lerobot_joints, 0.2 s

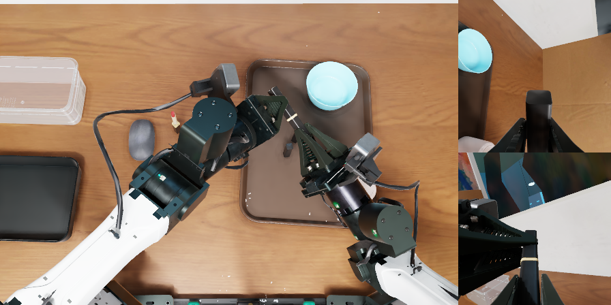R joints 27 66 9 74 -11 22, 281 -80 286, 76 57 30, 65 -70 -31, 14. L joints -40 75 57 0 9 -71, 324 -39 305, 65 -70 -31, -3 -43 90, 14. Camera 26 42 908, 34 0 -94, 0 -100 0
{"right_j1.pos": 27.0, "right_j2.pos": 65.6, "right_j3.pos": 9.3, "right_j4.pos": 74.5, "right_j5.pos": -10.6, "right_j6.pos": 22.2, "right_grip.pos": 15, "left_j1.pos": -40.1, "left_j2.pos": 74.8, "left_j3.pos": 56.7, "left_j4.pos": -0.1, "left_j5.pos": 8.8, "left_j6.pos": -70.6, "left_grip.pos": 15}

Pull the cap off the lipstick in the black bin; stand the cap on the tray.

{"right_j1.pos": 27.1, "right_j2.pos": 65.1, "right_j3.pos": 9.5, "right_j4.pos": 73.5, "right_j5.pos": -10.5, "right_j6.pos": 21.7, "right_grip.pos": 0, "left_j1.pos": -40.1, "left_j2.pos": 74.8, "left_j3.pos": 56.7, "left_j4.pos": -0.1, "left_j5.pos": 8.8, "left_j6.pos": -70.5, "left_grip.pos": 43}
